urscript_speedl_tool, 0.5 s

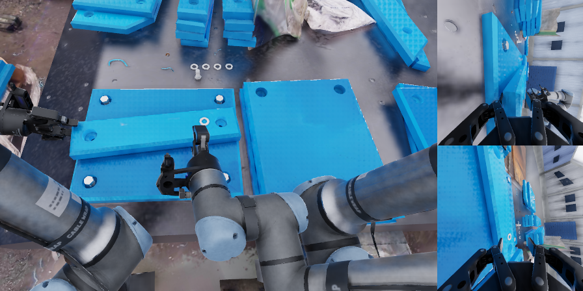R -28 585 288, -18 51 84, 6 -85 53, 62. L -384 667 355, 95 30 6, 29 -95 7, 55. Camera 753, 5 91 42, 100 -5 0

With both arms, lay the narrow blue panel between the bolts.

speedl(in_tool([0.000, 0.000, 0.000, 0.00, 0.00, 0.00]), a=5) # right
rq_move(74) # right
speedl(in_tool([0.001, 0.000, -0.009, 0.36, 0.01, 0.00]), a=5) # left
rq_move(62) # left
